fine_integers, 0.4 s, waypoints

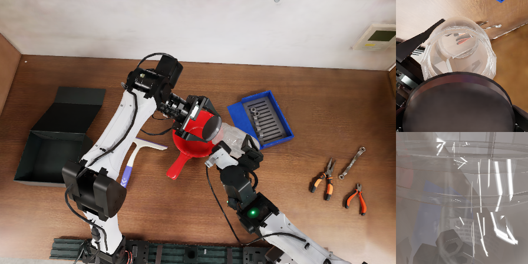R 319 -116 185, 94 -7 -32, 23 -56 79, 80. L 337 -24 268, -20 -81 -55, 85 -42 31, 76. Camera 59 0 901, 38 1 -92, 5 -100 1
31913,-11636,18515,19356,9655,13334,8000,33726,-2372,26785,20198,10425,-8083,7623

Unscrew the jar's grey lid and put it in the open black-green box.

31914,-11684,18799,19354,9484,13420,3828,35029,-1870,25799,20099,10407,-8277,3536
